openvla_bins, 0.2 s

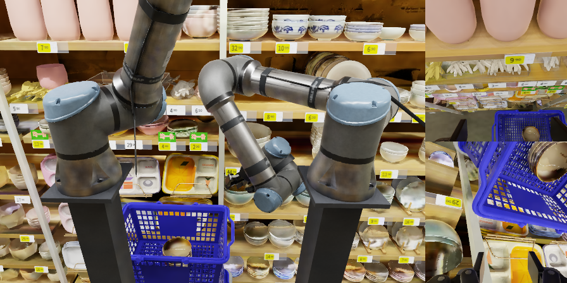R 83 182 1133, -44 53 72, -87 -5 -50, 50. L -351 -453 845, -1 57 82, 100 5 -3, 87. Camera 399, 0 -90 -44

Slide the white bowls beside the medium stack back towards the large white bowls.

146 113 125 138 123 128 145 128 128 128 128 128 128 255
